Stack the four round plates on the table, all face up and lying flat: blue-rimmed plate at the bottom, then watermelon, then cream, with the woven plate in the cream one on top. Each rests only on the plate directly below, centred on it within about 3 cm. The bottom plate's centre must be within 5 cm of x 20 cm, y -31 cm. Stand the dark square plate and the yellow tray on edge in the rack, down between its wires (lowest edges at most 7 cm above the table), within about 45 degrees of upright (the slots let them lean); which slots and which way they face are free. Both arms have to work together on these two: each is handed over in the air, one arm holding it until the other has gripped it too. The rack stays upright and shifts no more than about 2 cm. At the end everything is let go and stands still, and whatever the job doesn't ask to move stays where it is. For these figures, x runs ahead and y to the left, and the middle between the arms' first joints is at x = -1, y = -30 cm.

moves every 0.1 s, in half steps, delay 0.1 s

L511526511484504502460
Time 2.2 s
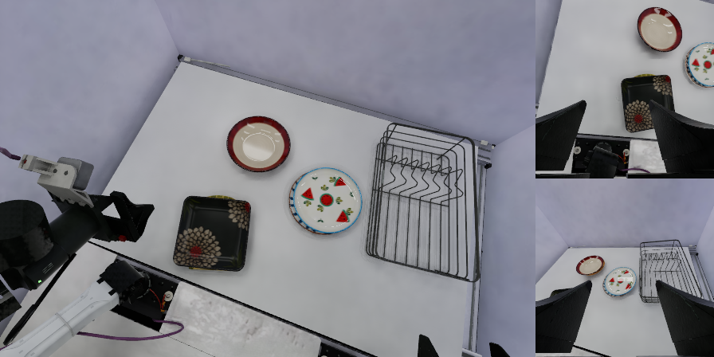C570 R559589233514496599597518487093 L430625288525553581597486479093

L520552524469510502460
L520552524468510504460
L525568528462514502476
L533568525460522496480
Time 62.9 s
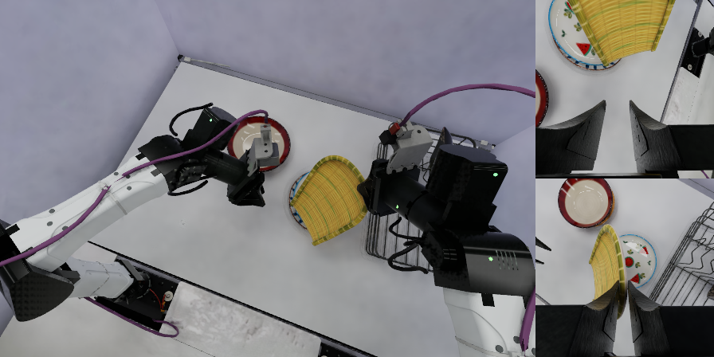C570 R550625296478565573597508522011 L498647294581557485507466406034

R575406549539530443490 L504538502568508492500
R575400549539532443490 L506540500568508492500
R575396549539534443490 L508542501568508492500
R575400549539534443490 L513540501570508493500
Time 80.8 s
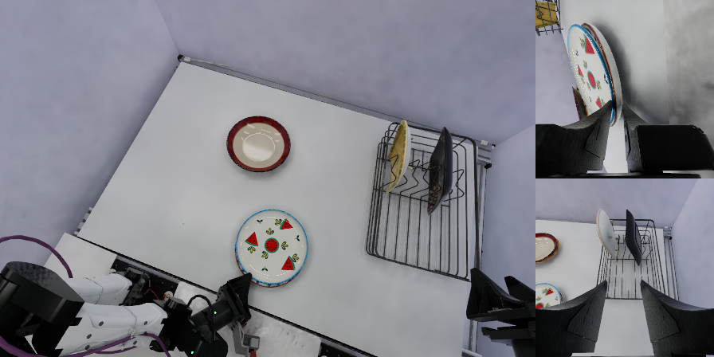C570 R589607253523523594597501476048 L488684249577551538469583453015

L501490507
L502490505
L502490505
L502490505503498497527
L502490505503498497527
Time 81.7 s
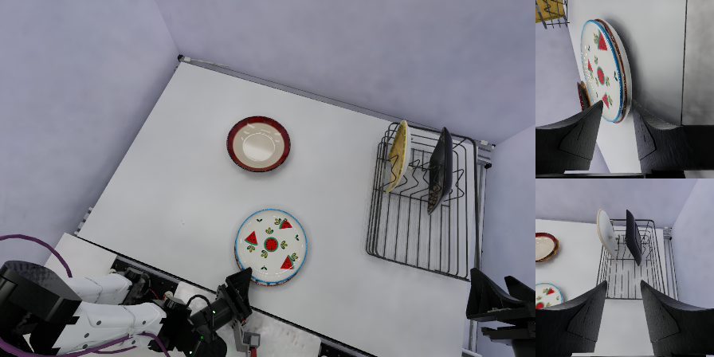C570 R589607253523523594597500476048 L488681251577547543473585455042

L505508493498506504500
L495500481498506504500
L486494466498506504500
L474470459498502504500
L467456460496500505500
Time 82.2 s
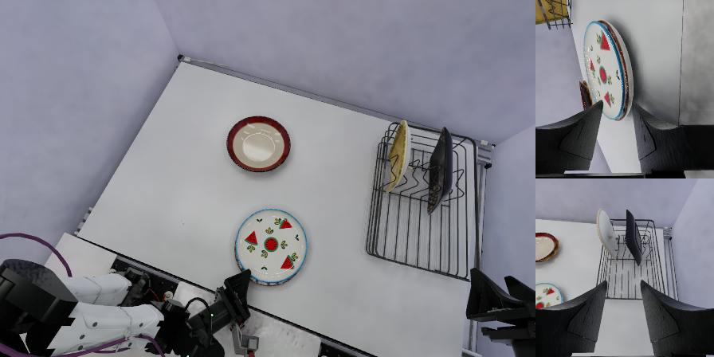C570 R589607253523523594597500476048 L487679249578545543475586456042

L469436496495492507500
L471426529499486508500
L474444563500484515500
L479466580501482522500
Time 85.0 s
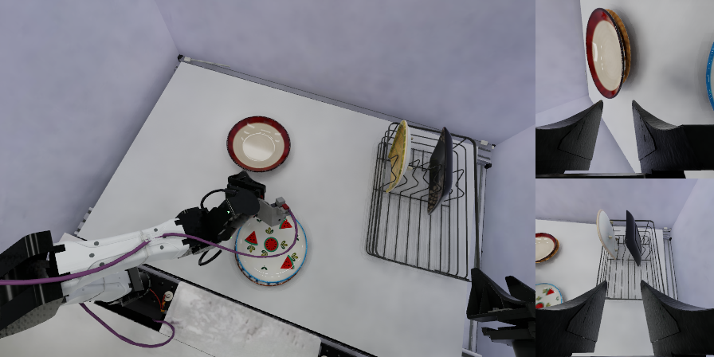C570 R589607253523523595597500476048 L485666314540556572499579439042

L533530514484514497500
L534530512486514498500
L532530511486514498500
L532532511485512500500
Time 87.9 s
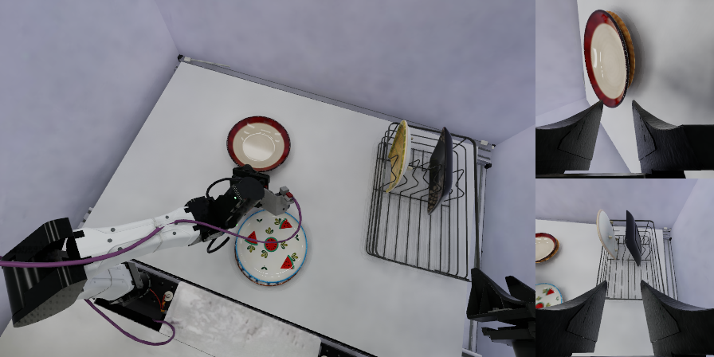C570 R589607253523523595597500476048 L487668320540558571500578437042

L515520491489512500500
L511520489490510502500
L506516492492508503500
L503512493495506502500
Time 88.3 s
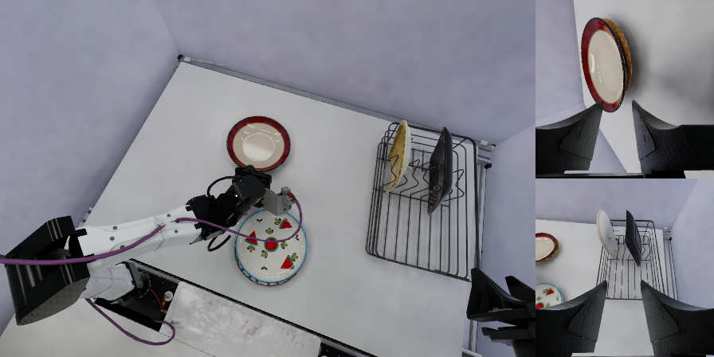C570 R589607253523523595597500476048 L489669320543559568499576435042

L503510493495504502500
L502508494
L502508494
L513520505497504503492
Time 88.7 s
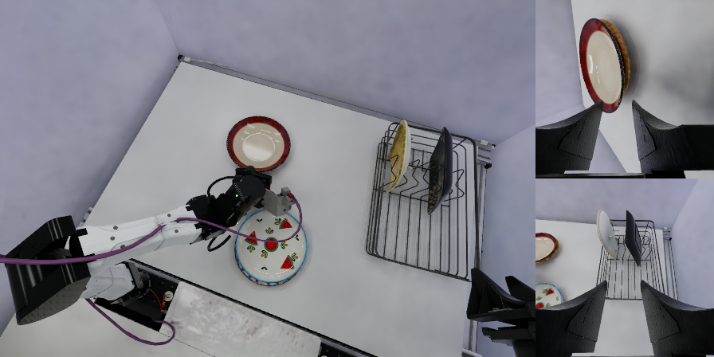C570 R589607253523523595597500476048 L489670320543560567498575434042

L521528513497504503492
L520530515497504501494
L516524518
L517512520
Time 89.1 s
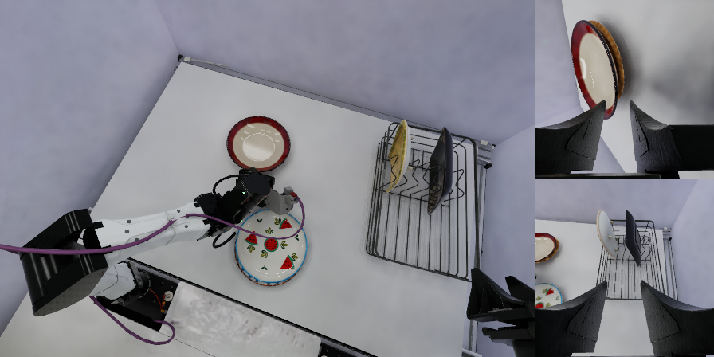C570 R589607253523523595597500476048 L491674321541563566495573432035

L521504522503502493500
L523502518503502493500
L517502516502504494500
L515502515502504494500
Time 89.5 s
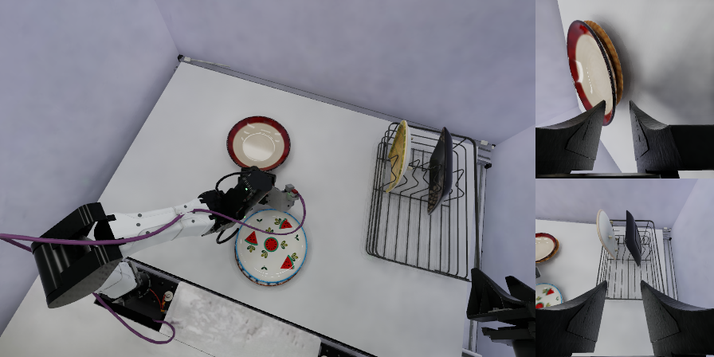C570 R589607253523523595597500476048 L492677323541563566496573432035

L512504518502504494500
L512504518502504494500
L512502512504504495500
L514496508504504495500
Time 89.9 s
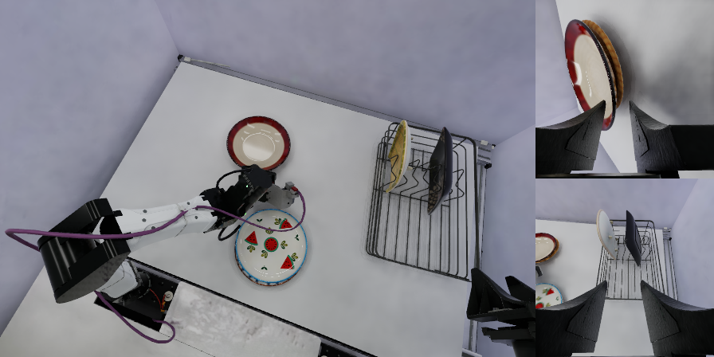C570 R589607253523523595597500476048 L492679326541563566496573432035

L516492504504504495500
L514492504502504494500
L512492503502504494500
L512494503502504494500
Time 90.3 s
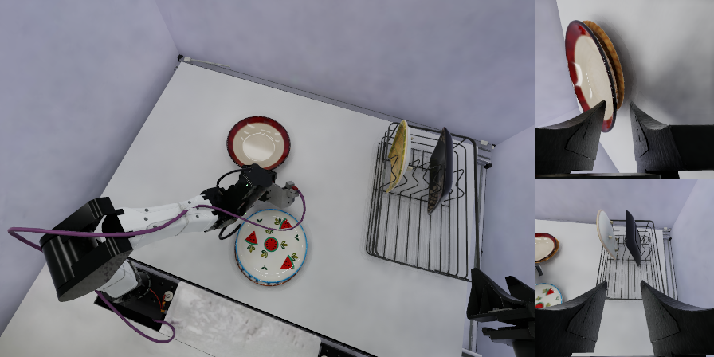C570 R589607253523523595597500476048 L492679326541563566496573432035

L510494502
L510494502
L510494502
L510494502
L508496501
L510494502
L510494502
L508496501
L508496501
L508496501
L508496501
L508496501
L506496500
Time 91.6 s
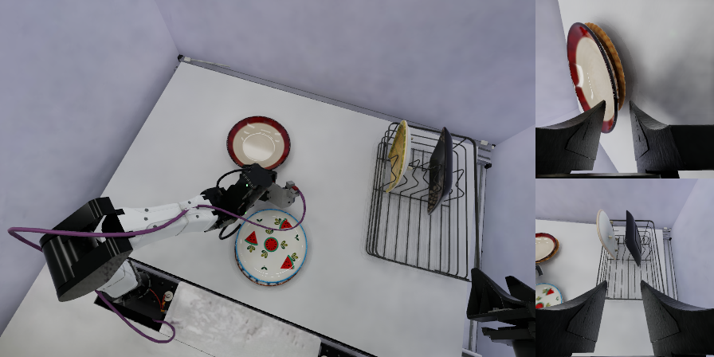C570 R589607253523523595597500476048 L493678326542562566497574433035

L504498500
hold
hold
hold
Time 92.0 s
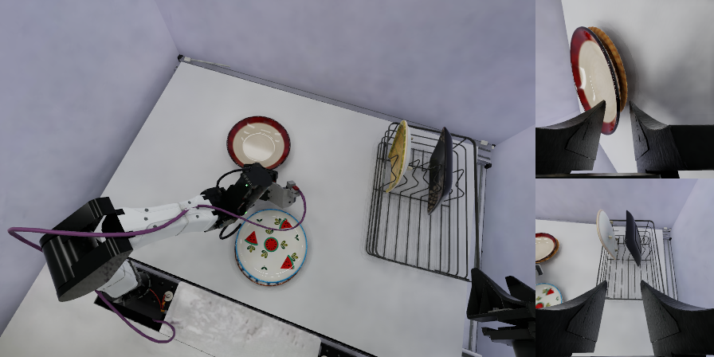C570 R589607253523523595597500476048 L493678326543561566497574433035

L498502499499500502465
L498502499499500502465
L498502499499500502478
L498502499500498500494
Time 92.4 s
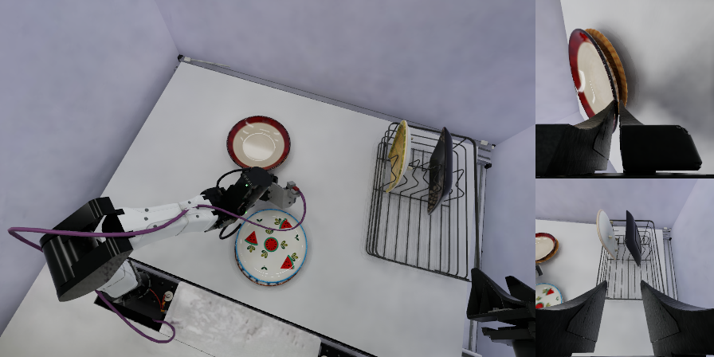C570 R589607253523523595597500476048 L494678326544562565496574433006

L498500499500498500494
L497500501500498500494
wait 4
L497470501
L497440501
L498408495
L498380490
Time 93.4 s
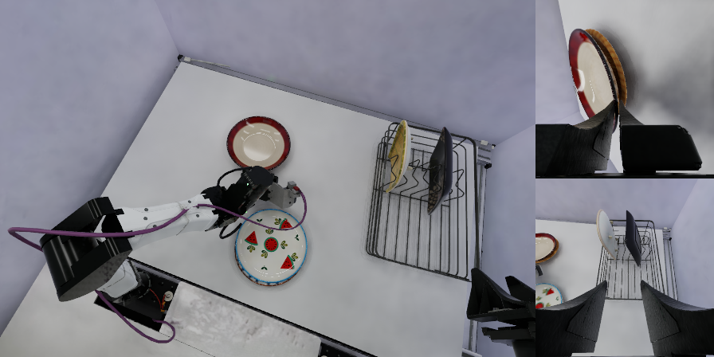C570 R589607253523523595597500476048 L494678326543564564494573432006

L500366474505494493494
L510358461508492490494
L520370443513490486494
L522386427514488487494
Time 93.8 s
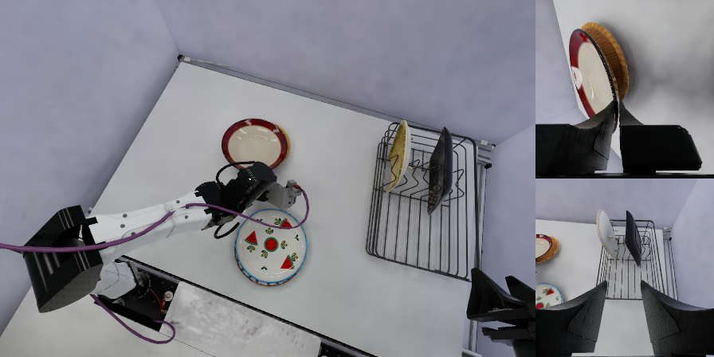C570 R589607253523523595597500476048 L492670321539570560492568427006

L515404435514486487494
L503418436515482489494
L499420441518478488494
L497416440521478487494
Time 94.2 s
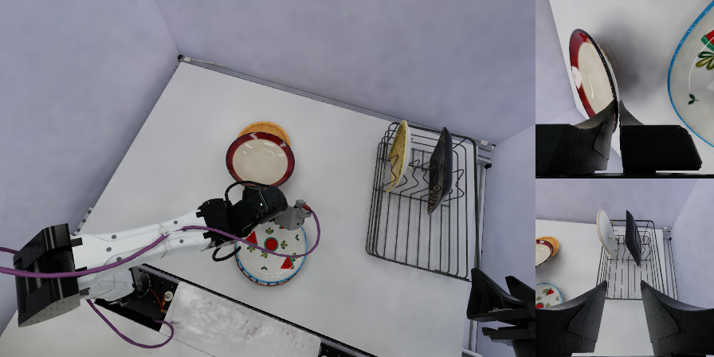C570 R589607253523523595597500476048 L496667307539572558491565425006

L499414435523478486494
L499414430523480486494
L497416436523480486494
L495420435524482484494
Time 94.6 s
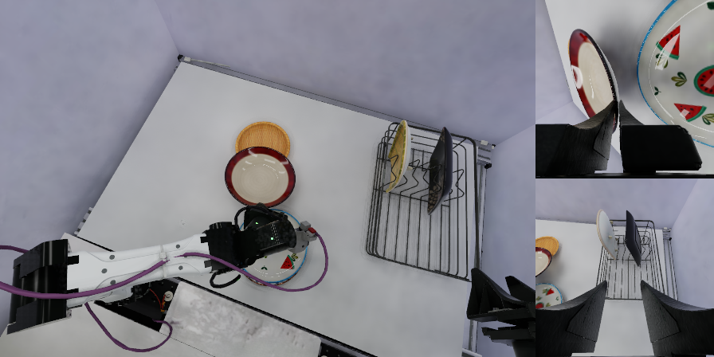C570 R589607253523523595597500476048 L497666293536572559493566425006

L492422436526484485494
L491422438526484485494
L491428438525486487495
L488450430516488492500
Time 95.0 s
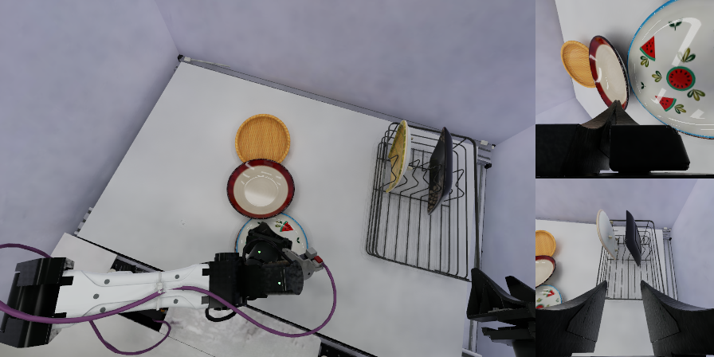C570 R589607253523523595597500476048 L499661280539566564497571430000

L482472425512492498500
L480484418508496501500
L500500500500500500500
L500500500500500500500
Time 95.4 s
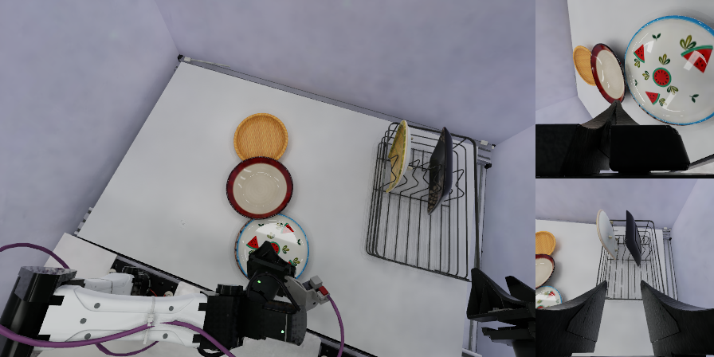C570 R589607253523523595597500476048 L501656268543562566500573432000

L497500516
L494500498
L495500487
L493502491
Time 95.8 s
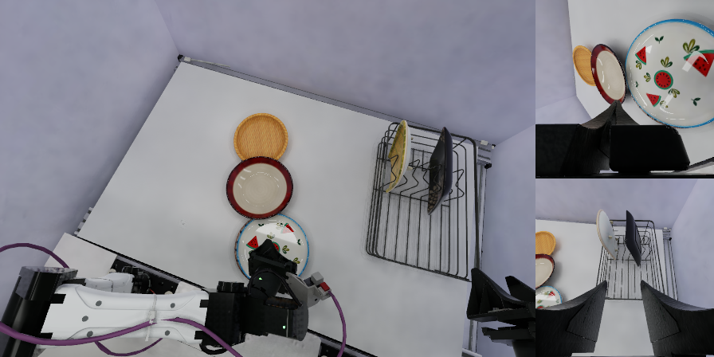C570 R589607253523523595597500476048 L502656270543562566502573431000

L494502493
L494502493
L467500506498514506534
L441500521494528508534
L434498522492530508529
L426490532494536504500
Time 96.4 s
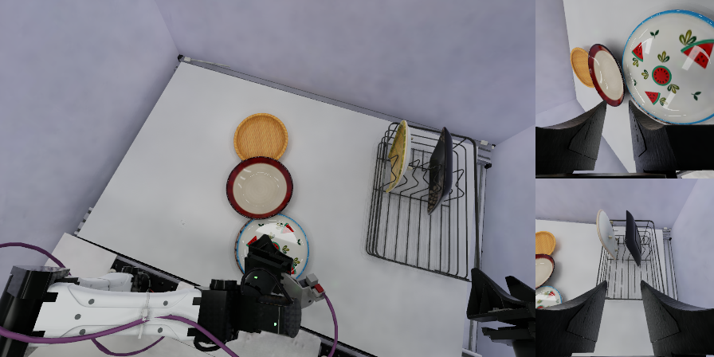C570 R589607253523523595597500476048 L498658271545564563496571430033

L435490527494542500500
L446508514497538503500
L441514512501544503500
L444516509503550499500
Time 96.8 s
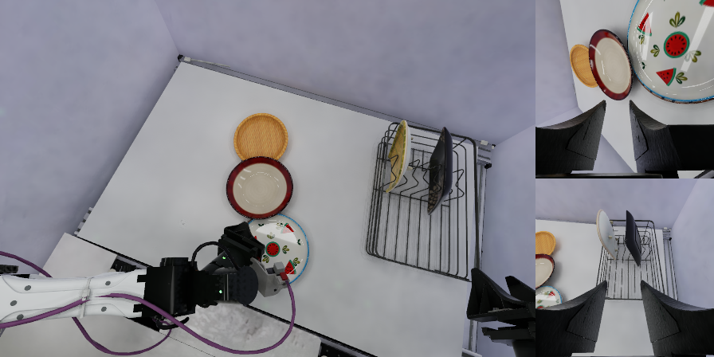C570 R589607253523523595597500476048 L487655277554565554488569428034

L432530513505556498500
L428528515509558495500
L447530508514562493500
L459540504515564495500
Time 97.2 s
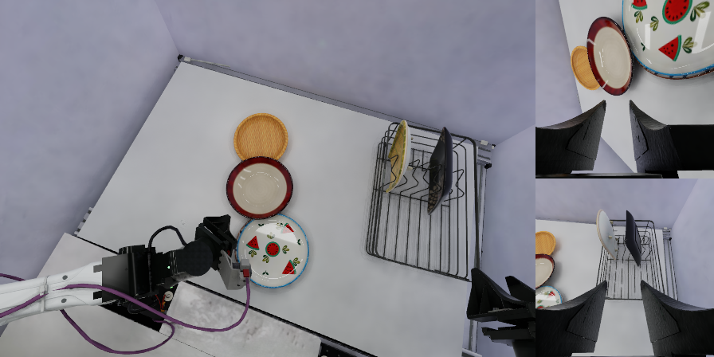C570 R589607253523523595597500476048 L474658282564562544478571433034

L477550508514564502500
L496550509511560505500
L511538500508552506500
L523534492505548504500
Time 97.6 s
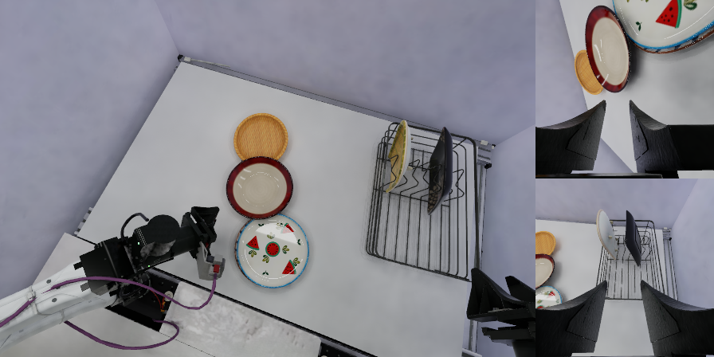C570 R589607253523523595597500476048 L467663288572559535467575443034

L524534489503542503500
L520536493501536503500
L515532495499528502500
L512528492499526502500
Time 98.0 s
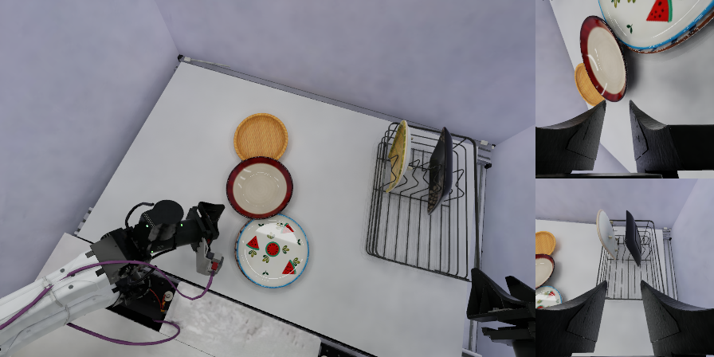C570 R589607253523523595597500476048 L470667291575562525456574449034

L510526491500524500500
L510524491497522501500
L509524493497520501500
L508520490497518501500
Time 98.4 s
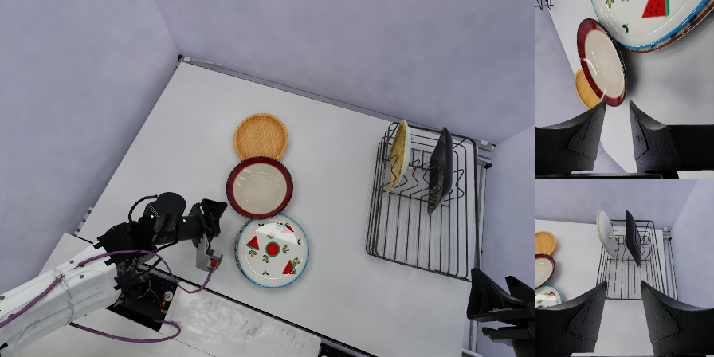C570 R589607253523523595597500476048 L471670292575563520452574453034

L507512488498516499500
L508504486499512497500
L509502484499510497500
L506504485497508497500
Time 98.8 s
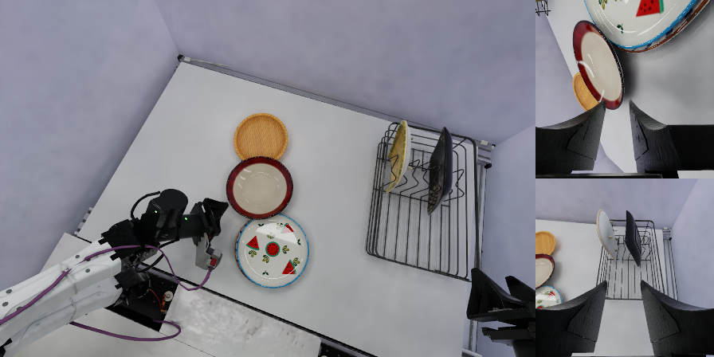C570 R589607253523523595597500476048 L471671293575563518449573455034

L506506485496508498500
L505506483496508498500
L503508482496508498500
L503508482496508498500
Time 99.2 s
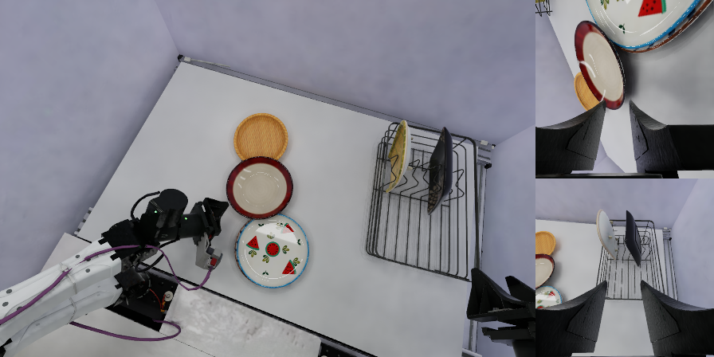C570 R589607253523523595597500476048 L471671293576563518450574455034

L503508482496508498500
L503508482496508498500
L503508482496508498500
L503508484496508500500
L502510486496506500500
L500510485496506500500
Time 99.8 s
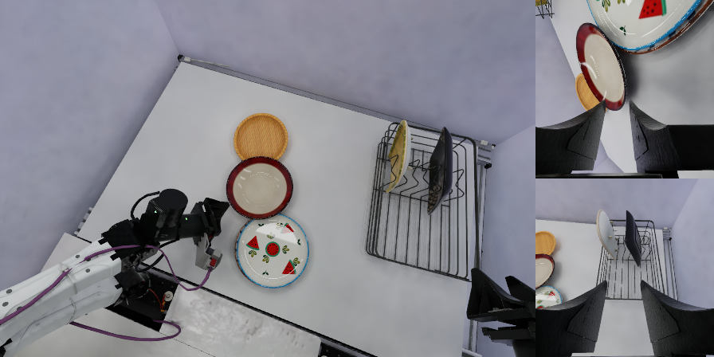C570 R589607253523523595597500476048 L472671293576562517450574456034

L500510485496506500500
L500510485496506500500
L499510487496504500500
L499510487496504500500
L499510487496504500500
L499510487496504500500
L499510487496504500500
L499510487496504500500
L498510488
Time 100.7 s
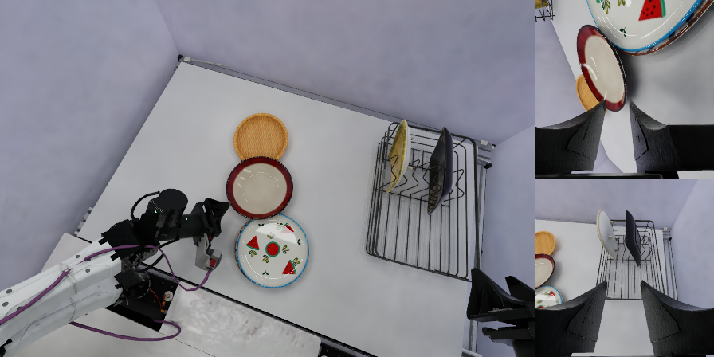C570 R589607253523523595597500476048 L472671292577562517450574456034

L498510488
L498510490
L499508493
L496508494
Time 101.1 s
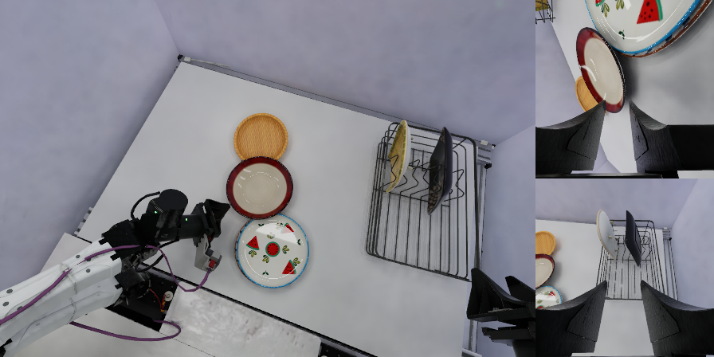C570 R589607253523523595597500476048 L472671292577562515449574456034

L498506495
L498506495
L504518500
L513532505
L518542510
L521544513
L519526512
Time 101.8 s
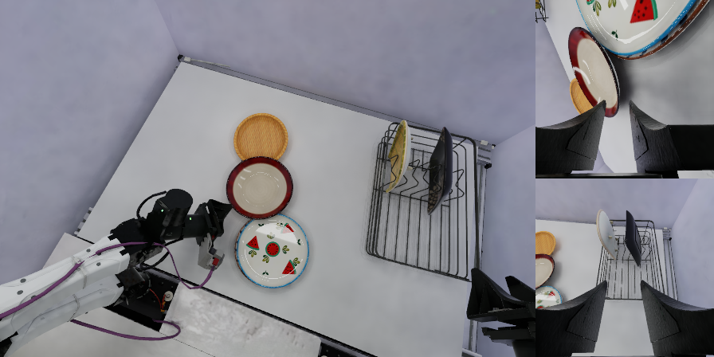C570 R589607253523523595597500476048 L473676292576563514448572454034

L520514515
L517510511
L516512509
L511512505
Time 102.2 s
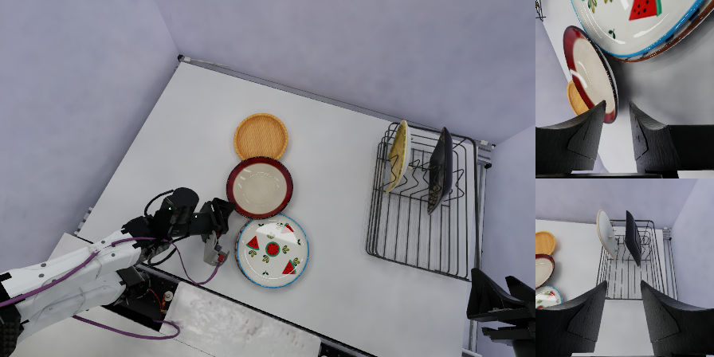C570 R589607253523523595597500476048 L475679295577563514449573455034

L511512505
L510512507
L512516507
L511514505
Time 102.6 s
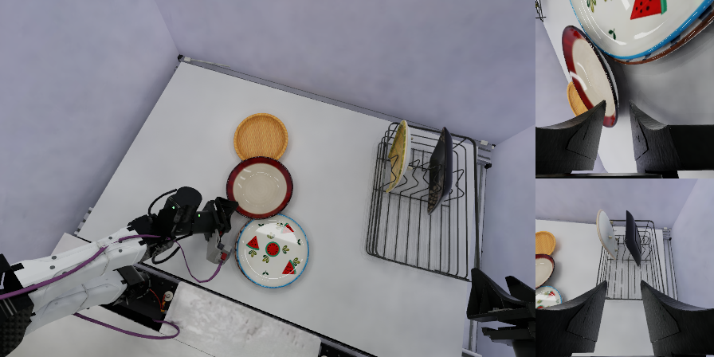C570 R589607253523523595597500476048 L477681296577562515449574456034

L509506504
L507500503
L506498502
hold
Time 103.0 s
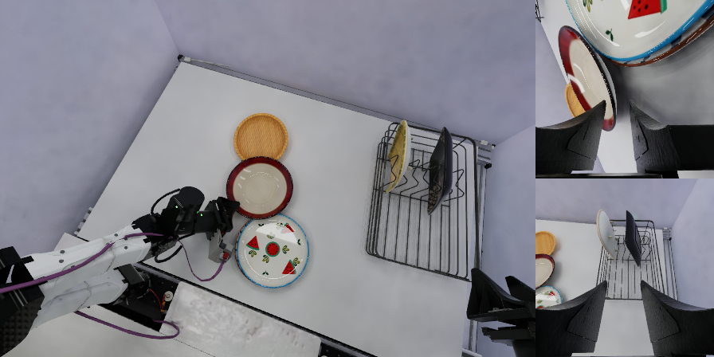C570 R589607253523523595597500476048 L478682296577562514449574456034

hold
hold
hold
hold
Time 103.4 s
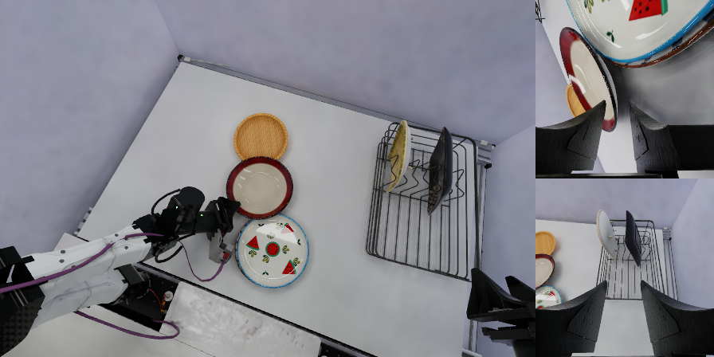C570 R589607253523523595597500476048 L478682296577562514449574456034

hold
L500498504
L500498504
L501498503
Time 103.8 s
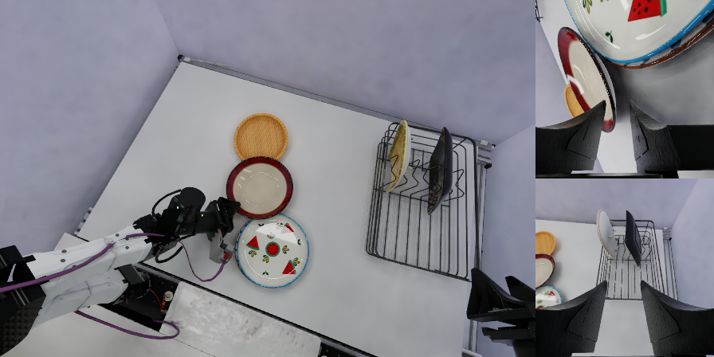C570 R589607253523523595597500476048 L478682296577562514449573455034

L501496503
L506496507500500500466
L513496510500500500466
L513496510500500500478
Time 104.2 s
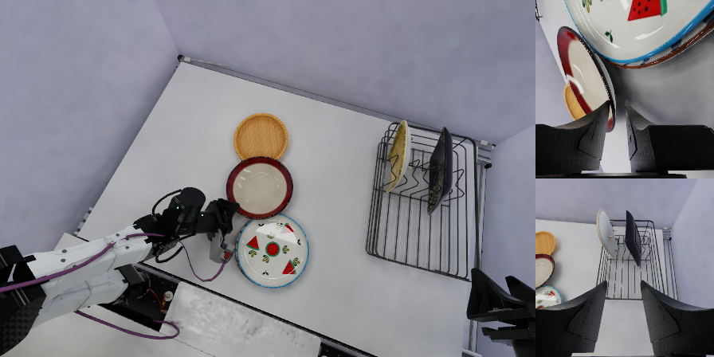C570 R589607253523523595597500476048 L478682296577562515449573455014

L508498506500500500494
L504498500499502502494
L504498500499502502494
L503476499
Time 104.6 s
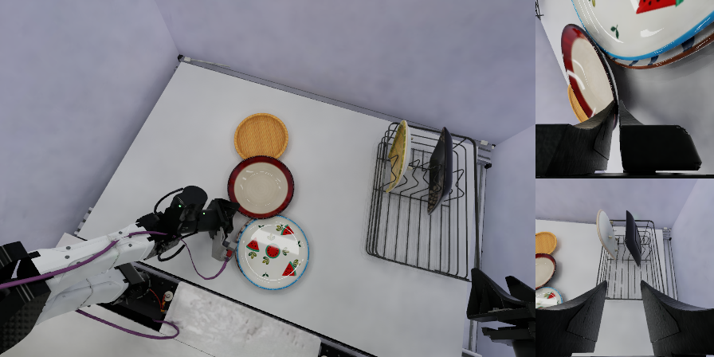C570 R589607253523523595597500476048 L479682297577562515450574455006

L503454499
L502420494
L501390492
L509372480507500494495
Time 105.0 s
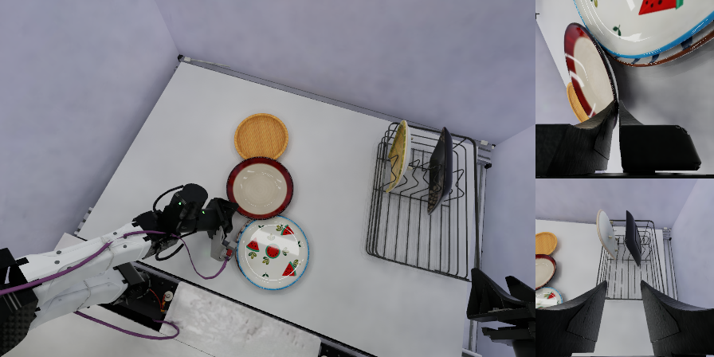C570 R589607253523523595597500476048 L478679296574566513447570452006

L516362472512500488495
L526368459518498484495
L530378450519496480495
L528392460521494481495
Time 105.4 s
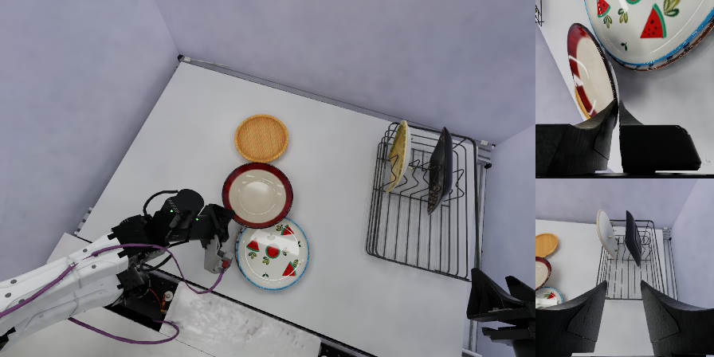C570 R589607253523523595597500476048 L477669287572568511445567450006

L529408458519492480495
L529418458518488477495
L531422452516488477495
L532428444515490476495
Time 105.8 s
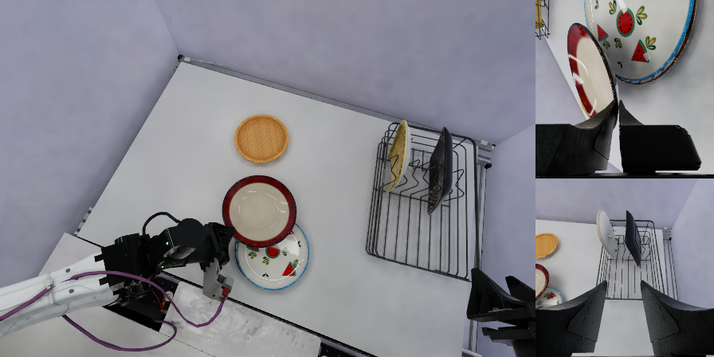C570 R589607253523523595597500476048 L479665275571569511443567453006

L530438445512490477495
L526446453511488479495
L523448475511486479495
L523448486509484478495
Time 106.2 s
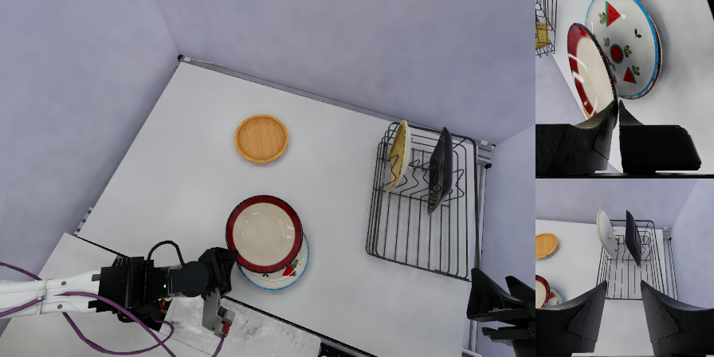C570 R589607253523523595597500476048 L481664261572569509441567455006

L524450495509484478495
L525452493511486479495
L528452490510490481495
L528450495509492480495
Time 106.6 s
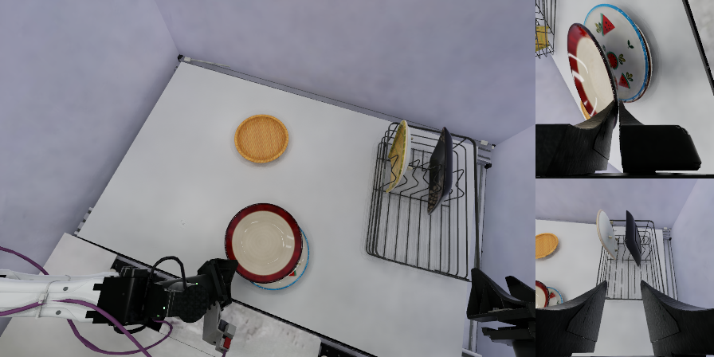C570 R589607253523523595597500476048 L481665255571569510441567455006

L528448501509490478495
L528444505509490478495
L531442504510492476495
L532444502509492478495
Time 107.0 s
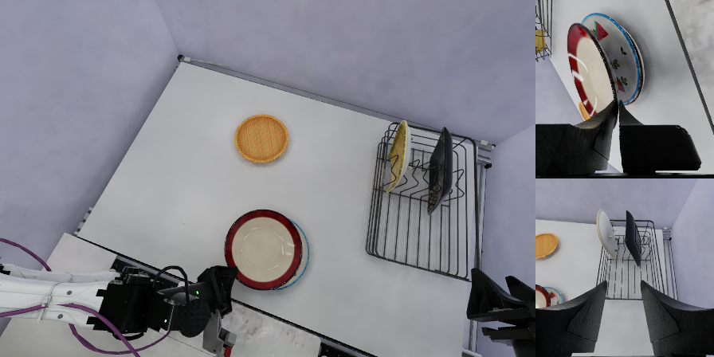C570 R589607253523523595597500476048 L481666252570571510440566455006

L532442502509492478495
L532440507508492475495
L534438512508492475495
L533434518509492473495
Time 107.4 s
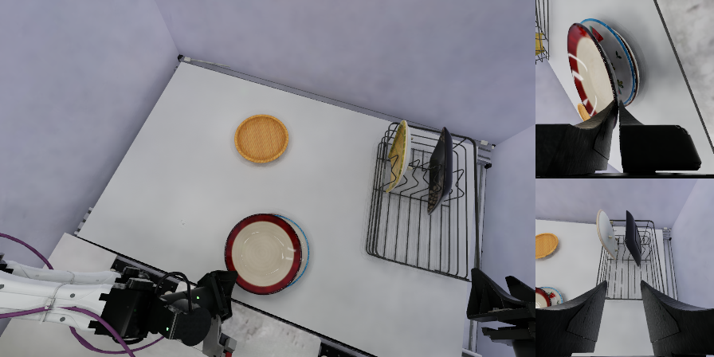C570 R589607253523523595597500476048 L481668250569572510439565455006

L533434518509492473495
L533434518509492473495
L533434518509492473495
L533434518509492473495
L533434518509492473495
L533434518509492473495
L534436517508492475495
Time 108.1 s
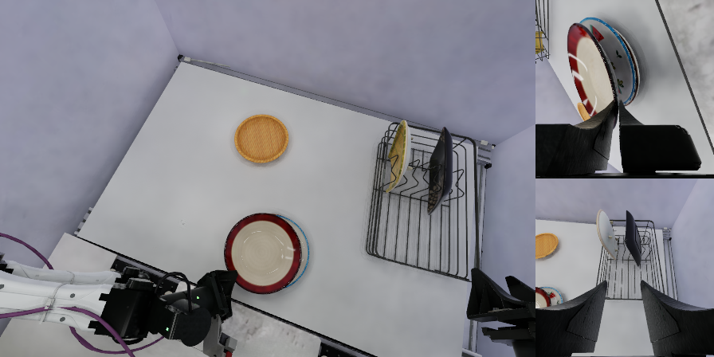C570 R589607253523523595597500476048 L481667250569571511440566455006

L532440511506494476495
L526454506504498480495
L516470504504500486495
L509480504504502491495
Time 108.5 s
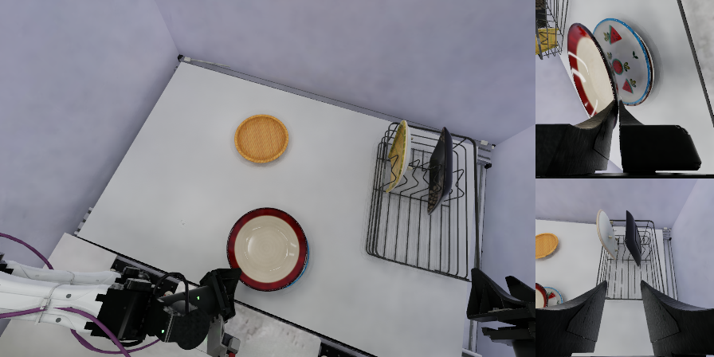C570 R589607253523523595597500476048 L484662252574566515446571454006

L510482502503502493495
L510482502503502493495
L510482502503502493495
L510482502503502493495
L510482502503502493495
L510482502503502493495
L510482502503502493495
L509482499501502492495
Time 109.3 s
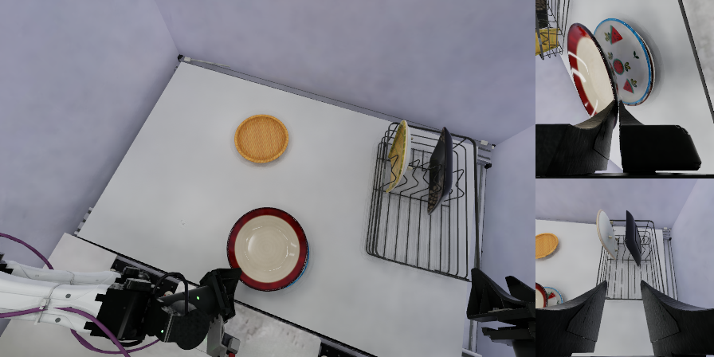C570 R589607253523523595597500476048 L484662252574566515446571455006

L509484499501500492495
L506486500500500494495
L506490500
L504494500
